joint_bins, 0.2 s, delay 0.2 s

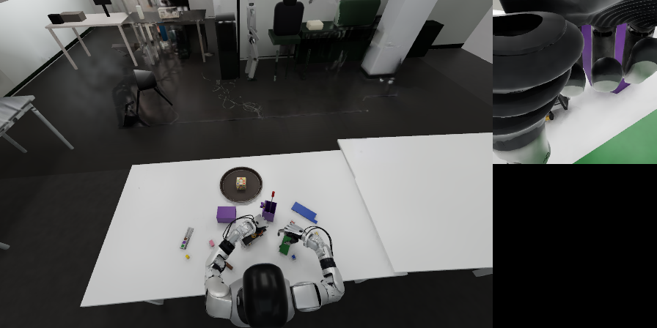R joints -3 -51 8 10 -16 -39 31, 264 -141 58, -17 53 -83, -81 -55 -19, 37, tips -8 -77 132, -9 -126 132, 4 -79 86, 19 -84 84, 33 -87 74. L joints -42 15 -41 14 56 -14 -40, 319 -40 53, 1 -1 -100, 56 -83 1, 0, tips -8 87 129, -12 101 128, -1 79 85, 14 83 83, 28 83 77. Camera -73 42 1062, 64 -2 -77, -6 -100 -2

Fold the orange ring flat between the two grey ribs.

128 128 128 128 128 128 128 121 128 128 128 128 128 128 128 128 128 128 128 128 128 128 128 127 126 126 136 130 127 134 0 128 128 128 128 128 128 128 128 128 128 128 128 128 128 128
